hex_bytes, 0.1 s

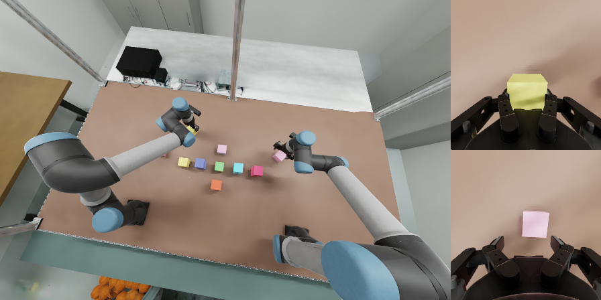R 374 845 216, 0 100 1, 75 1 -66, 85. L -235 865 412, 0 100 0, 81 0 -58, 51. Camera 959, 0 96 27, 100 0 0

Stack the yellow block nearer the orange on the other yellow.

8008008008007FF80F000800800800800800800DDF
